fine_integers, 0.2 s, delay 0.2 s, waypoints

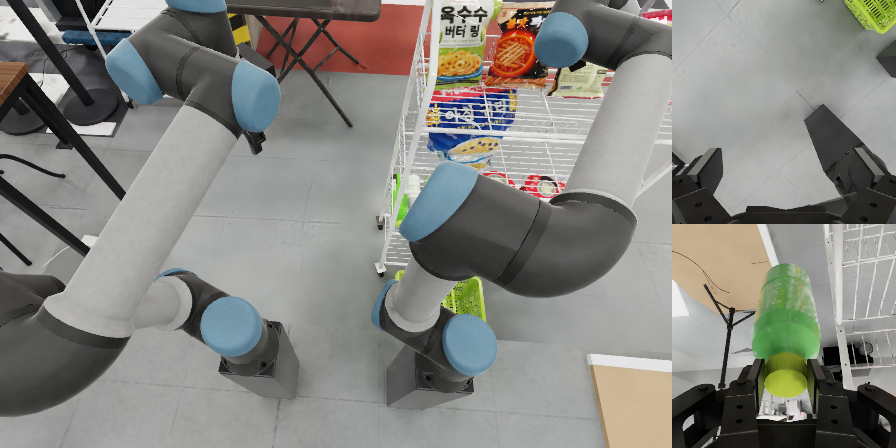R 451 -541 222, -17 -74 -66, 98 -22 0, 29. L 326 244 140, 1 -3 -100, -67 -74 1, 85. Camera -190 17 701, 50 3 -86, 8 -100 0
45071,-54058,22250,19266,15408,-8829,2936,32623,24424,14015,29094,-11283,296,8497

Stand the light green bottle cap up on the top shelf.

47996,-54130,22223,19466,16887,-7529,7,32621,24424,14010,29093,-11283,295,8500
